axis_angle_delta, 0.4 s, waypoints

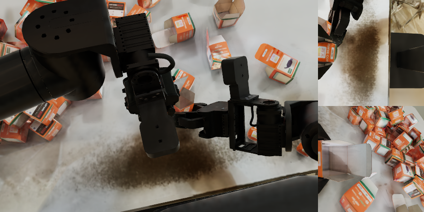R 343 -42 96, 43 65 -63, 28 -76 -59, 47. L 324 12 205, -18 -8 -98, -3 100 -8, 28. Camera 164 41 828, 27 -6 -96, -20 -98 0

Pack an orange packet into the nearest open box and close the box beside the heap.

right position: -0.4 5.3 -1.8; rotation: -0.03 -0.70 0.72 25.8; gripper: 0.4
left position: 1.7 3.5 1.9; rotation: -0.45 -0.55 -0.71 6.5; gripper: 0.0
